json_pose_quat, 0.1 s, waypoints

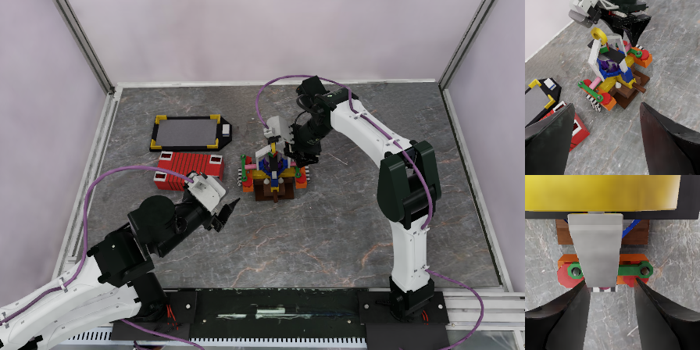R 375 -62 109, -1 51 -86, 100 7 3, 39. L 194 109 268, 75 -65 -16, -66 -70 -26, 59. Camera -172 6 956, 50 3 -86, 1 -100 -3
{"right": {"position": [0.375, -0.062, 0.109], "rotation": [0.182, -0.653, -0.710, -0.191], "gripper": 0.039}, "left": {"position": [0.194, 0.109, 0.268], "rotation": [0.142, 0.673, -0.360, 0.631], "gripper": 0.059}}

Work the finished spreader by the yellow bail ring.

{"right": {"position": [0.365, -0.061, 0.184], "rotation": [0.074, -0.670, -0.665, -0.321], "gripper": 0.060}, "left": {"position": [0.193, 0.108, 0.266], "rotation": [0.147, 0.671, -0.364, 0.629], "gripper": 0.060}}
